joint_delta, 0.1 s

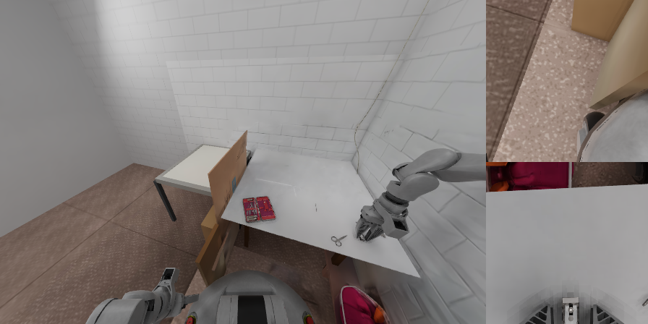R joints 78 -80 -159 -87 -43 54 32, 368 -505 18, 0 0 -100, 36 93 0, 27. L joints 92 8 -9 -129 -7 71 -7, 216 290 -192, 28 -3 -96, 0 -100 3, 119. Base. Camera 45 27 626, 84 0 -55, 0 -100 0

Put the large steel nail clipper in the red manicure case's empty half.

R496505502505500500494495
